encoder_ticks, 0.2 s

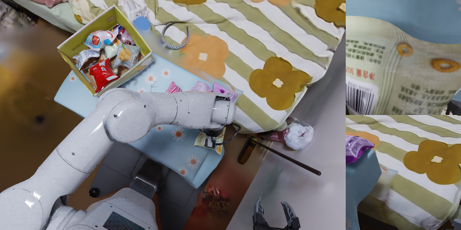R joints -131 -76 151 -123 10 28 72, 250 -403 245, 75 32 -58, 39 -92 -1, 79. L joints 1 -101 47 -56 79 -42 33, 355 -139 89, -26 -25 -93, 91 25 -33, 68. Camera 314 22 1039, 4 2 -100, 49 -87 0
558,1185,3766,652,2164,2366,2869,79,2062,897,2586,1411,2948,1575,2419,68

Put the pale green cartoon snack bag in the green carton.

558,1185,3766,652,2164,2366,2869,79,2026,958,2585,1338,2945,1586,2402,65
